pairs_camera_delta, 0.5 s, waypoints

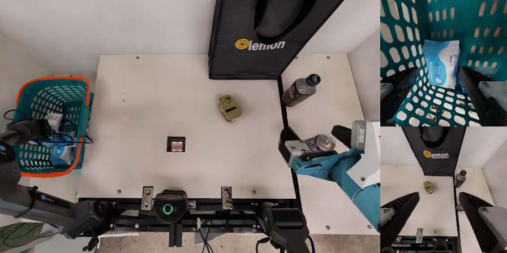R 259 14 382, 0 -54 84, 100 -3 -2, 92. L -555 76 782, -29 30 91, 96 10 28, 92. Camera 834, -1 -28 -96

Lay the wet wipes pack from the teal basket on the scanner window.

L: position x=+0 y=+3 z=+27 rotation rx=+0.7 ry=-0.5 rz=+0.1
